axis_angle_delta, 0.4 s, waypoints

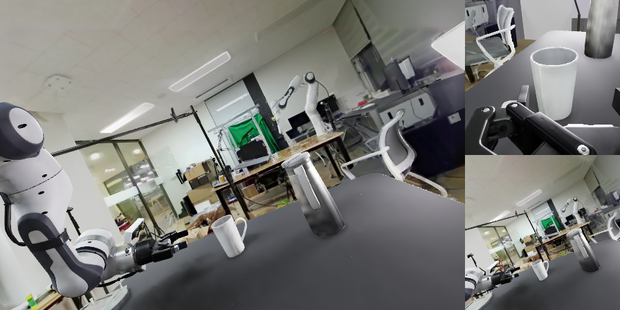R 606 133 135, 51 -84 -20, -86 -51 -8, 88. Camera 87 -345 328, 94 34 0, 31 -84 -44

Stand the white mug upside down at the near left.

position: 0.5 -0.4 -4.9; rotation: -0.49 0.74 0.46 5.4; gripper: 8.9
